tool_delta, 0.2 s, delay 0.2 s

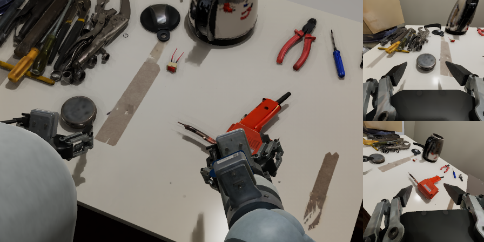R 91 810 501, -2 55 84, 92 -32 23, 82. L -213 896 615, 18 42 89, 98 0 -20, 94. Camera 952, 0 83 56, 100 0 0

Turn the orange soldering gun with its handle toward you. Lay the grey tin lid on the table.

R505519526515468467499 L500502510502498499499
